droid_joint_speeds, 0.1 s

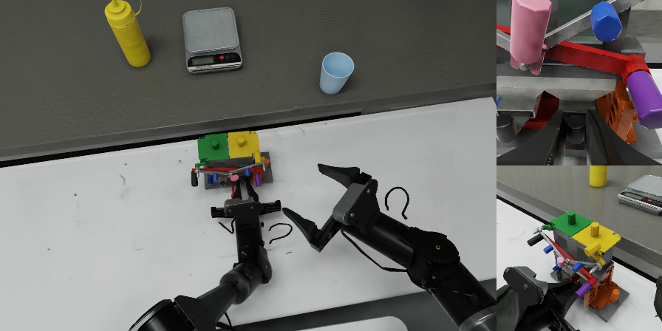R joints 9 69 -38 -86 -30 73, 326 -131 233, 69 62 -36, 67 -75 -1, 98. L joints -58 131 -71 -66 -58 31, 418 -24 53, 96 -4 -27, -4 -100 0, 13. Camera 161 1 794, 38 -5 -92, -14 -99 0

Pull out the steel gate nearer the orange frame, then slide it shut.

[0.00, 0.00, 0.00, 0.00, 0.00, 0.00, 0.01, 0.04, 0.00, 0.01, 0.03, 0.02, -0.06, 0.74]
